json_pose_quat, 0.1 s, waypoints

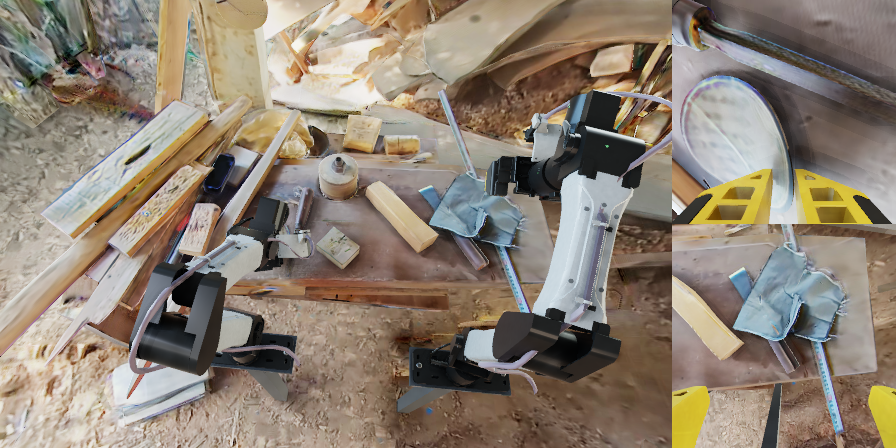R 277 -282 305, 46 -2 -89, -2 -100 2, 94. L 242 222 20, 43 11 -90, -88 -20 -44, 11. Camera -179 33 893, 50 3 -86, 9 -100 2
{"right": {"position": [0.277, -0.282, 0.305], "rotation": [0.009, 0.972, -0.006, 0.235], "gripper": 0.094}, "left": {"position": [0.242, 0.222, 0.020], "rotation": [0.179, -0.764, 0.605, -0.137], "gripper": 0.011}}

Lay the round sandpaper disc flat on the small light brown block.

{"right": {"position": [0.277, -0.282, 0.306], "rotation": [0.009, 0.972, -0.006, 0.236]}, "left": {"position": [0.247, 0.219, 0.053], "rotation": [0.168, -0.769, 0.603, -0.131], "gripper": 0.000}}
